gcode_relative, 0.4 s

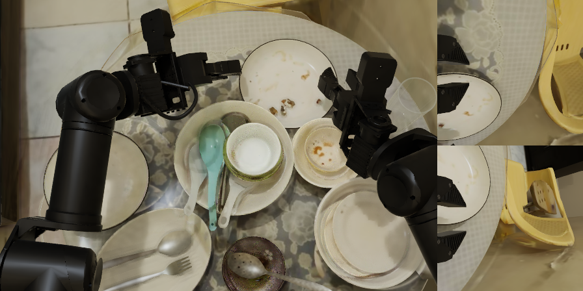R 656 -156 79, 76 13 -64, 9 -99 -9, 36. L 644 63 70, 47 -48 -74, 7 -82 57, 27. Camera 203 25 954, 30 4 -95, 13 -99 0

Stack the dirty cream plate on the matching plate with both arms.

T1 G91 G1 X-1.0 Y1.7 Z-17.4 A0.0 B-0.1 C0.0 S36.6
T2 G91 G1 X1.7 Y-11.2 Z-11.5 A-0.1 B-0.1 C0.1 S25.7
